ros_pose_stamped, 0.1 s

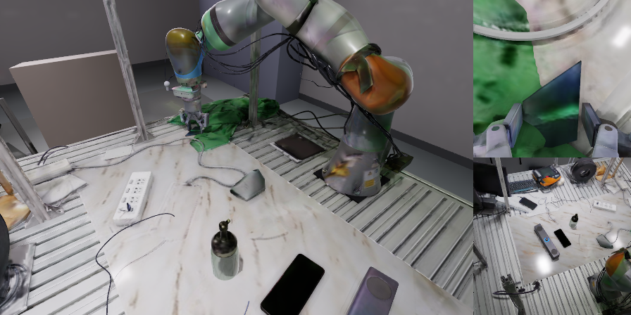R 300 -611 8, -4 -3 -100, 52 -85 1, 65. Camera 731 317 574, -47 -66 -58, -81 58 0
pose: {position: {x: 0.2996, y: -0.6114, z: 0.0084}, orientation: {x: 0.962, y: 0.272, z: -0.023, w: 0.010}}
gripper: {position: 0.0652}

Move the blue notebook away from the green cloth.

pose: {position: {x: 0.2969, y: -0.6110, z: 0.0067}, orientation: {x: 0.962, y: 0.271, z: -0.024, w: 0.009}}
gripper: {position: 0.0653}
